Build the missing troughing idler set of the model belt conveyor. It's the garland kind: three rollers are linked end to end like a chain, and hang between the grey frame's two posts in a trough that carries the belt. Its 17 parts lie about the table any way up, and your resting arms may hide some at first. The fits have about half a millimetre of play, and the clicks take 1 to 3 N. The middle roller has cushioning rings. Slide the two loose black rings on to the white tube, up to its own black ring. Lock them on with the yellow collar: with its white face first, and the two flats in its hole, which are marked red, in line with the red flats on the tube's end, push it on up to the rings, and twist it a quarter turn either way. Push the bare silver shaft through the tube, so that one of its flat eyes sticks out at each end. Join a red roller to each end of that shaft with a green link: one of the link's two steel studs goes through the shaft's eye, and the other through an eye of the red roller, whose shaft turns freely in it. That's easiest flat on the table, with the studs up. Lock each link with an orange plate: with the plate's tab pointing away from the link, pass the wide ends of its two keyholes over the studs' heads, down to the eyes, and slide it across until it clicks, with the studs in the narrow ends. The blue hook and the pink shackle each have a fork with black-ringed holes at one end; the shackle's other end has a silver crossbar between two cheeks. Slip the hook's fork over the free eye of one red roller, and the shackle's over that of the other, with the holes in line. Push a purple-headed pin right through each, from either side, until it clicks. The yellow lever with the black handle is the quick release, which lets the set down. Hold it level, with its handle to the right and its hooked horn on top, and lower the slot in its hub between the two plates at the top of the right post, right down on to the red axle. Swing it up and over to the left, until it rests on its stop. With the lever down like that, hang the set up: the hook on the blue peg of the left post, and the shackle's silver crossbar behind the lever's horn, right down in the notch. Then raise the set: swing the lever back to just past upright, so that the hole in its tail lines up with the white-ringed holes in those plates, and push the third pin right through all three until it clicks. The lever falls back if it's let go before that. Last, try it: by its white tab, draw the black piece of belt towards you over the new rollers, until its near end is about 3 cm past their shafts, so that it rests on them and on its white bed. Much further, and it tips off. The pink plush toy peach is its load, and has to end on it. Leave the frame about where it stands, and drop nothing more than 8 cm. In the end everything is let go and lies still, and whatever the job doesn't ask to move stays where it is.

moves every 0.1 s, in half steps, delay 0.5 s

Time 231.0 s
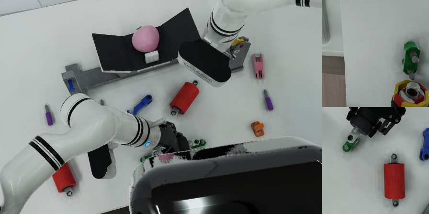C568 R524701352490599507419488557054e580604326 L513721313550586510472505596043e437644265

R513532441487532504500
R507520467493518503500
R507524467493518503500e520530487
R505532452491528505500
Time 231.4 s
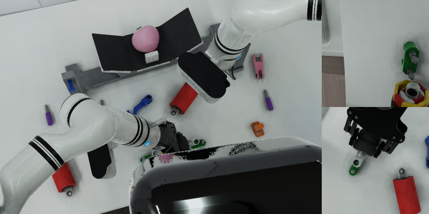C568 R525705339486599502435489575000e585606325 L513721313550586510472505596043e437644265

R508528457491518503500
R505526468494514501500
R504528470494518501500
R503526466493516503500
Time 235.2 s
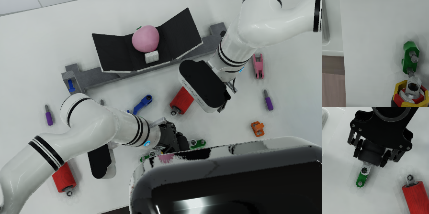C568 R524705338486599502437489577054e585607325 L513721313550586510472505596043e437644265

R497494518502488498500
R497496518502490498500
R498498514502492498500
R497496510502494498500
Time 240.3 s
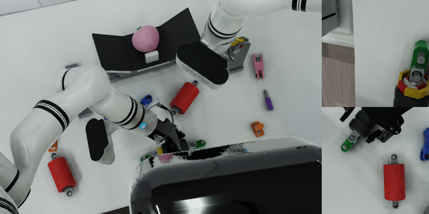C568 R522706350490599507419488557054e578608326 L515719313559581490474530592054e442638277

R480562483 L440482481516528513500
R486554488 L434484480518530513500
R489542492 L434484480516530513500
R496524499 L457492490509518507500
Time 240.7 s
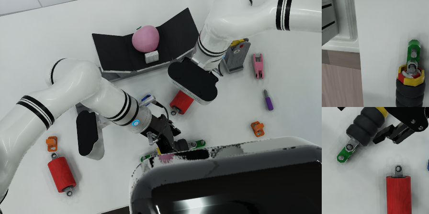C568 R518715347490599507419487557054e574614324 L510713312555583490483523596054e435635276

R496512497 L463494492507516507500
R496506499 L462492486509520507500
R498506500 L460492486509518507500
L473496492503510507500
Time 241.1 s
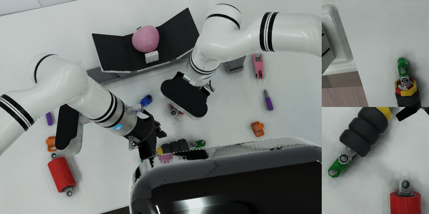C568 R516726345489599507419487557054e570620322 L499708307546588489504510599054e428631275

R498502498500500500460 L475498494503508507500
R498500498500498500460 L477498494505510505500
R498500500500498500460 L475500492503510505500
R498500500500500500460 L479500493503508505500
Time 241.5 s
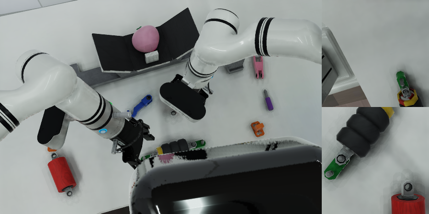C568 R515727345489599507419487557054e569621321 L493706305542590489517504599054e424628274

R500500500500500500460 L484498496502506502500
L484500496502506502500
L484498496502506502500
L484498496501506504500
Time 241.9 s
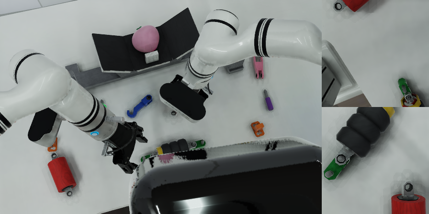C568 R515728345489599507419487557042e568622321 L489706304538592489523502597054e422626273

L484500496501504504500
L490500499e499506494
L492502499
L498504498
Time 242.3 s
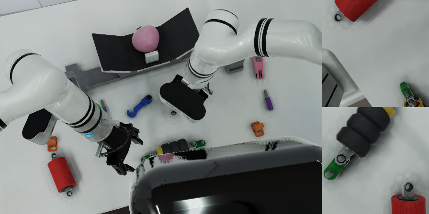C568 R515728345489599507419487557042e568622321 L487705303537592488528501596054e421625273

hold
L496502499
L496502499
L496502499
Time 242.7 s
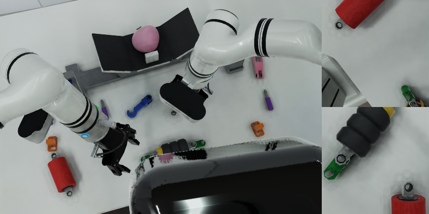C568 R515728345489599507419487557042e569621321 L485705303536593488530500595054e420625273

L496502499
L496502499
L496502499
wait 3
R505472493500506500490 L475496490505514505500
R510444485500510500490 L452492481511530508500
R527452480502522500490 L438492481511534510500
R541468472502532498490 L438492481508532511500
R550484461500532498490 L442492479508532511500
R546486462502534500490 L442492479509534509500
R546492460502534500490 L440496481507534509500
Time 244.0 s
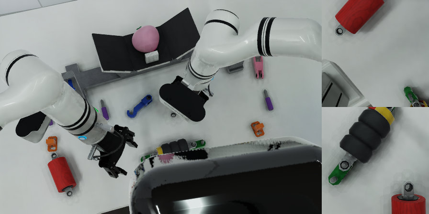C568 R516723342489599506421488560042e572619322 L481704300532594488541498591054e419624271

R544496460502534500490 L440498479506534511500e483492479
R544500460502534500490 L444498480504532511500e485496480
R538502465500528500490 L452500483503528509500
R528504476500520500490 L465500489503520505500
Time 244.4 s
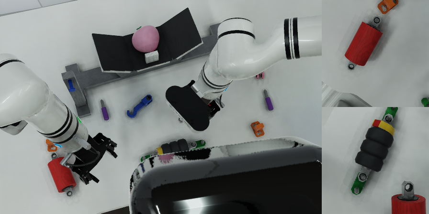C568 R524718333491599510439487578043e580616323 L469702296522597488564495577054e414620269

R518508485502514500490 L471500490503516505500
R514510488500512500490 L473500492501516504500
R510510487500510500490 L477500492501514504500
R508508489500508500490 L481500493501510504500
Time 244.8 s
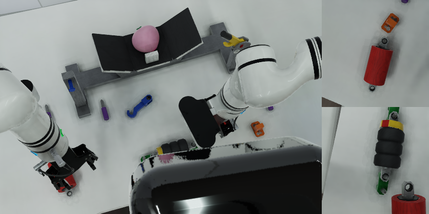C568 R532717324493599512460486591043e587618321 L458702292512598487581498559054e411617265

R507506491 L485500494502510502500
R505504495500504500490 L486500496502508502500
R503502496 L492502499
R500504498
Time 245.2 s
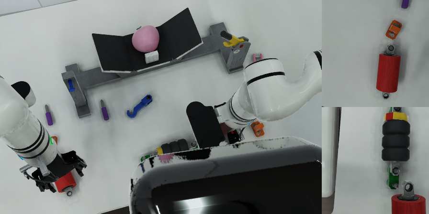C568 R536719322494599513469486594043e590621319 L453702290508599488587500549054e409615263

R500508500
R500512500
R498510500
R498504500
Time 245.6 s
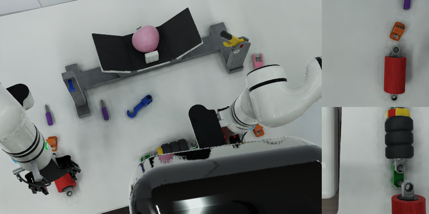C568 R537720320495599513471486595043e590622318 L450702289505599488590501545054e408614262

Re503510494
Re503510494
hold
hold
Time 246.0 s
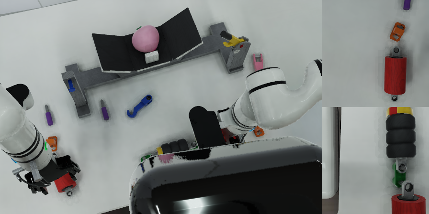C568 R537722320495599513472486595043e590623318 L450702289505599488590501544054e408614262

hold
hold
R500502500
R500506502502500498490
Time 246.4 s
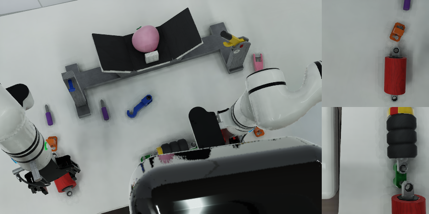C568 R537722320495599513471486595043e591625317 L450702289505599488590501544054e408614262

R500508500
R498510498
R500510500
R500510500
R498508500
R498510498
R500510498
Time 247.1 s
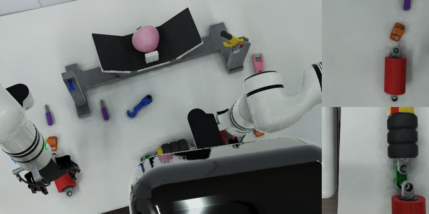C568 R537723321496599514471485595043e590626317 L450702289505599488590501544054e408614262

R500510498
R500510500e505514491
R498508500e506514489
R500506498
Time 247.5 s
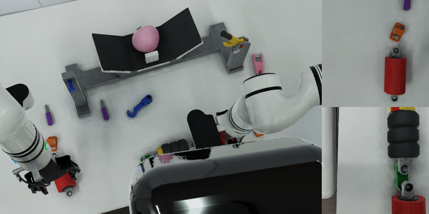C568 R537725321496599514471485595043e590627316 L450702289505599488590501544054e408614262

hold
hold
hold
R500500500500500500514 L494522511504500503500
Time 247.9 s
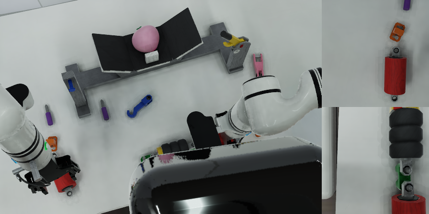C568 R537727321496599514471485595043e590628315 L450702289505599488590501544054e408614262

R500500500500500502514 L489544523508500503500
R500500500500500502511 L490556527510502503500
L490560527510500503500
L494552523508500503500
L497542518506500503500
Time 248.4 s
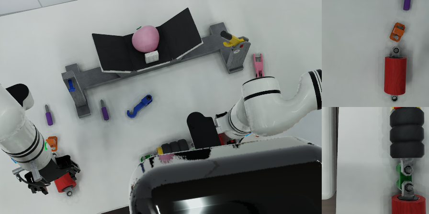C568 R537727320496599514471485595043e590629315 L449704290504599489590501545054e408616262

L500536514506500501500
L500532510e512528488
L501526506502500500500e512526490
L504514503
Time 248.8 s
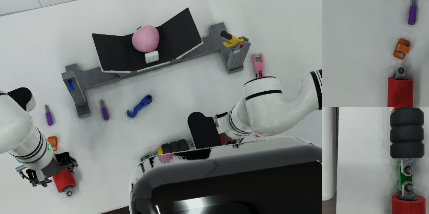C568 R537728320495599514472485595054e591629314 L446716296501600496590501544054e410621261

L504512501
L504514501
L504514499
L504512501
